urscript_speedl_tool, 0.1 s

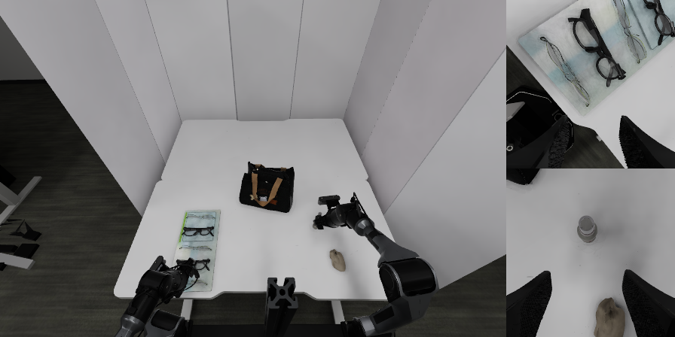R 284 839 483, -6 93 36, 99 2 13, 67. L -246 826 266, 9 93 36, 55 -35 76, 46. Camera 973, -1 72 69, 100 2 0

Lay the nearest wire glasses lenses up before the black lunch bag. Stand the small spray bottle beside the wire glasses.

speedl(in_tool([0.002, 0.001, -0.004, 0.00, 0.00, 0.00]), a=5) # right
rq_move(88) # right
speedl(in_tool([0.003, 0.002, 0.060, 0.44, -0.04, -0.55]), a=5) # left
rq_move(139) # left
